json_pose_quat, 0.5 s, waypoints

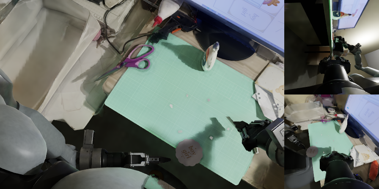R 355 -98 63, 21 49 -84, 94 -34 3, 1. L 174 13 7, 54 -84 -1, 0 -2 100, 23. Camera 84 40 1016, 21 13 -97, 53 -85 0
{"right": {"position": [0.355, -0.098, 0.063], "rotation": [0.147, -0.784, -0.554, -0.238], "gripper": 0.001}, "left": {"position": [0.174, 0.013, 0.007], "rotation": [0.673, 0.684, 0.198, 0.202], "gripper": 0.023}}

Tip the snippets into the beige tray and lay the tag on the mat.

{"right": {"position": [0.359, -0.110, 0.059], "rotation": [0.152, -0.807, -0.523, -0.230], "gripper": 0.000}, "left": {"position": [0.174, 0.014, 0.006], "rotation": [0.672, 0.684, 0.199, 0.203], "gripper": 0.022}}
